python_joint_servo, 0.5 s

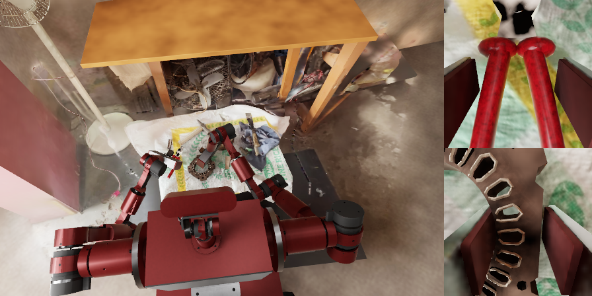R joints 145 -110 -104 -49 7 95 -24, 524 1 34, 14 18 -97, 77 -64 -1, 31. L joints -103 -96 129 -107 1 92 -9, 537 178 51, 43 -26 -87, -52 -86 0, 51. Camera -138 -39 1256, 51 -3 -86, -11 -99 -3
right.servo_j([2.527, -1.918, -1.823, -0.862, 0.119, 1.653, -0.423])
right.gripper.move(0.031)
left.servo_j([-1.804, -1.680, 2.251, -1.873, 0.013, 1.606, -0.157])
left.gripper.move(0.051)

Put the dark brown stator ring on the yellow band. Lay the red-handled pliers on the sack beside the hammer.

right.servo_j([2.553, -2.089, -1.817, -0.771, -0.082, 1.606, 0.094])
right.gripper.move(0.000)
left.servo_j([-2.045, -1.682, 2.123, -1.588, -0.136, 1.514, -0.080])
left.gripper.move(0.010)
